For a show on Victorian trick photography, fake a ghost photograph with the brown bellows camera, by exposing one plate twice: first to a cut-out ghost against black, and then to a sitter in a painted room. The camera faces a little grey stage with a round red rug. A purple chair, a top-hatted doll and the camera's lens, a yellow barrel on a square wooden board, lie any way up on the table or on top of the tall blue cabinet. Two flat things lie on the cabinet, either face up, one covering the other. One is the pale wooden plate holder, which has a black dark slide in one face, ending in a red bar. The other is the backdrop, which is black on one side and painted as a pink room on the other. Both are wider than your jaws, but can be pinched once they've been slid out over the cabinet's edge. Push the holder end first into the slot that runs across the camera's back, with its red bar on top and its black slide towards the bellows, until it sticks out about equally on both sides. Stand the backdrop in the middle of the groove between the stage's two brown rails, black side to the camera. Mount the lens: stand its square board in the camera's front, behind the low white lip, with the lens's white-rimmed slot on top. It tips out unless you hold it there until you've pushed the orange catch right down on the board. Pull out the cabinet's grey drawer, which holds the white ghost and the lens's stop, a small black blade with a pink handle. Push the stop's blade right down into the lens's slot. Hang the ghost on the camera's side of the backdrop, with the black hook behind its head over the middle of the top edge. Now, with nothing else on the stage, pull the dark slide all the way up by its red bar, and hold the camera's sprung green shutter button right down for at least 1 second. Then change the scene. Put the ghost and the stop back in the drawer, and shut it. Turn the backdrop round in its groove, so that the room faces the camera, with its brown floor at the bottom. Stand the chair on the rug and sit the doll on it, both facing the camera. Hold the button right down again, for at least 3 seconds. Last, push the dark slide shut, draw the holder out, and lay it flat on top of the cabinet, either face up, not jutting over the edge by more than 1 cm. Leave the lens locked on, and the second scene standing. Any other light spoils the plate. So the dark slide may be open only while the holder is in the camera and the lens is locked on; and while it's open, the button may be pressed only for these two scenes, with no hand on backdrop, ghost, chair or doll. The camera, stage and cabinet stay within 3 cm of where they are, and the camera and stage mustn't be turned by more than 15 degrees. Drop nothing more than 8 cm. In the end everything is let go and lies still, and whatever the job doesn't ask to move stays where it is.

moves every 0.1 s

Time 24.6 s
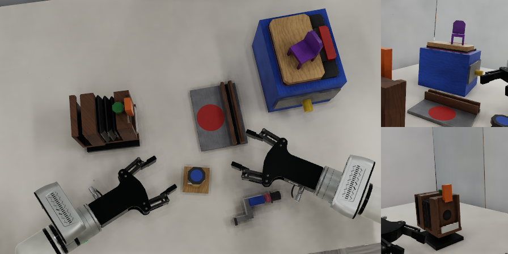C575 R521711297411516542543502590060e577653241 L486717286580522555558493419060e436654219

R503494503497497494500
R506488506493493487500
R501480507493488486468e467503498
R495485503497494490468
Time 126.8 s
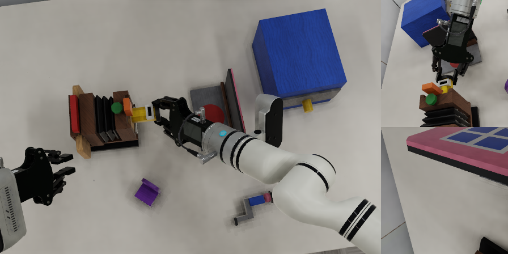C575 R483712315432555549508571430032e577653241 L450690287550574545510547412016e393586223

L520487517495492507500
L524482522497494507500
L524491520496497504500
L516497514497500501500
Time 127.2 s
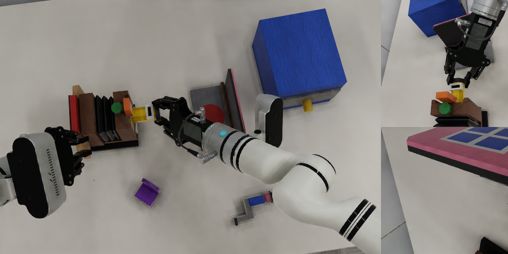C575 R483712315432555549508571430032e577653241 L458686294541580544513543411016e398580233

L511497506497503499500
L513501509494500500500
L513500510492501498500
L515499508492502496500
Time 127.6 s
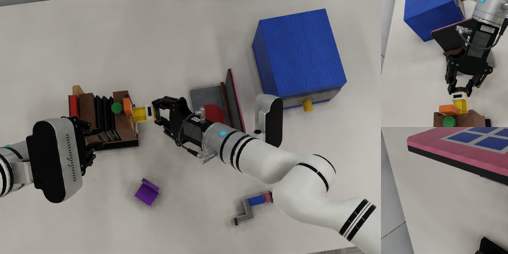C575 R483712315432555549508571430032e577653241 L461686297540582541509541409016e401581238

L516503515487499492484e491546498
L523508517480497487484e499556509
L523508503483497487493e504539510
L522506503487496490500
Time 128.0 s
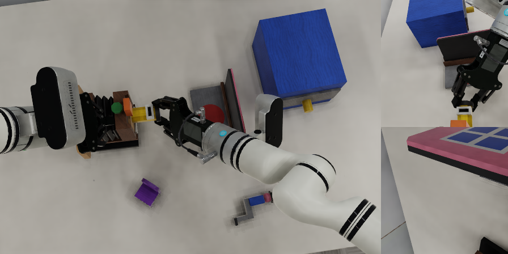C575 R483712315432555549508571430032e577653241 L466688303548583527515523404000e401595241

L514505512489496494500
L516501517491496494500
L513502506494499497500
L510501506495499497500
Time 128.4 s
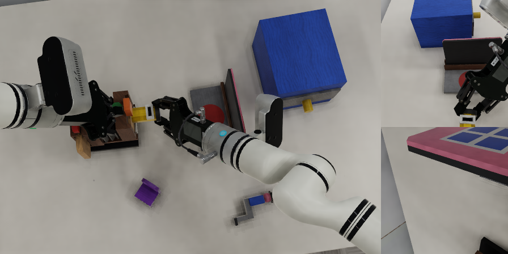C575 R483712315432555549508571430032e577653241 L470689308552583520520511403000e407600246

L509500508495498497500
L510500509495498497500
L510500506496499497500
L508500506497499497500
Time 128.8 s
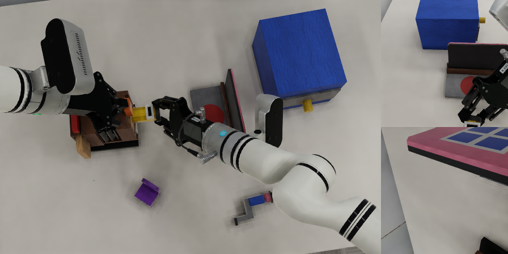C575 R483712315432555549508571430032e577653241 L472689311554582517523505403000e411602250

L507501505497499498500
L507500505497499498500
L508500505497499498500
L506500503
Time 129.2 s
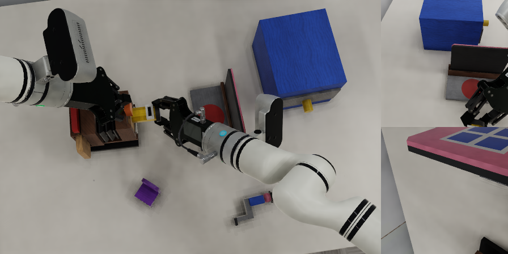C575 R483712315432555549508571430032e577653241 L473690313555582514525500403000e414604252

L505499501
L503499500
L503499501
L503499501
L502499501
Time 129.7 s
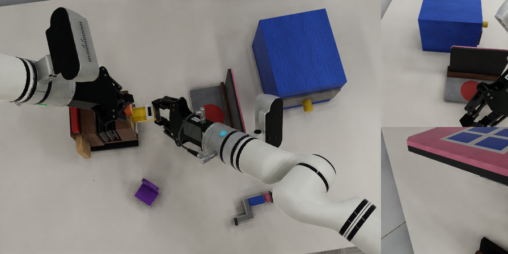C575 R483712315432555549508571430032e577653241 L474690313556582514525500403000e415604253

hold
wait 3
L501505500
L501510500
L500511499
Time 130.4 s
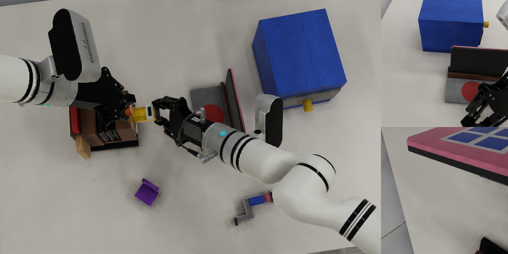C575 R483712315432555549508571430032e577653241 L474692313556582514525500403000e416606253

L499510499
L499508499
L500507499
L499508499
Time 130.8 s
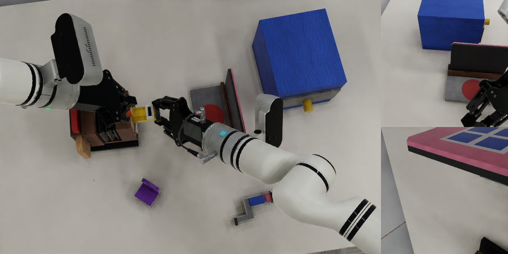C575 R483712315432555549508571430032e577653241 L474694313556582514525500403000e417607253

L499508499
L499508499
L499506499
L499503499
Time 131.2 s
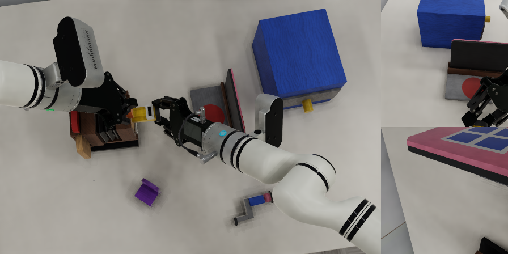C575 R483712315432555549508571430032e577653241 L474696313556582514525500403000e417609253

L499502499
L498502499
L498501499
L498501499
L499501500
hold
R500500500500500500515
R500500500500500500515
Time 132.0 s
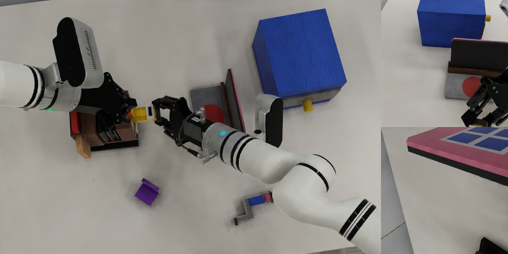C575 R483712315432555549508571430038e577653241 L474696313556582514525500403000e417609253

R500499500500500500512
hold
hold
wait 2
R510492493 L500493500
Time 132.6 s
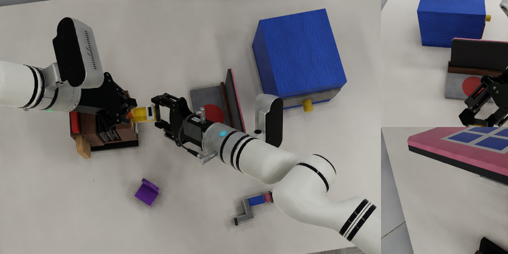C575 R483711314432555548508571430045e578653240 L474696313556582514525500403000e417609253

R520483485 L500487500
R521488487 L500486501
R521486492500497495500 L499486502
R522479494501493491500 L500485502
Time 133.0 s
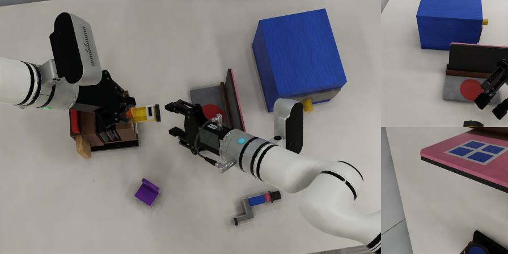C575 R491704310433558546513571431045e586652237 L474692313556582514525499403000e415606252

R522476499503492491500 L500485502
R525478498503490489500e528479524 L508479489502501492500
R529475498503488487500 L515473477503501485500
R529477500504489487492 L513480471503499484500
